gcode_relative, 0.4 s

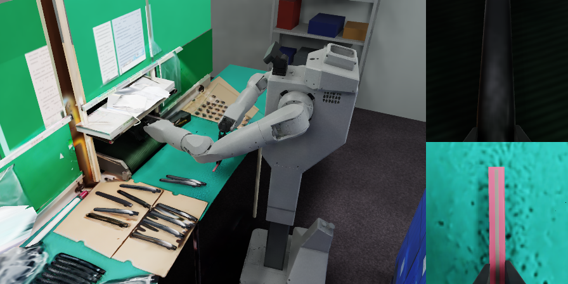R 383 7 48, 7 45 -89, 99 -15 0, 10. L 877 -10 123, 64 -37 -67, -50 -87 -1, 22. Base. Camera -55 1630 1338, 23 -79 -56, -96 -28 0

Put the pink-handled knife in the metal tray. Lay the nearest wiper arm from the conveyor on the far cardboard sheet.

T1 G91 G1 X0.8 Y-0.3 Z9.2 A0.0 B-0.1 C0.1 S0.0
T2 G91 G1 X3.4 Y1.1 Z11.1 A-0.3 B-0.6 C0.3 S0.0
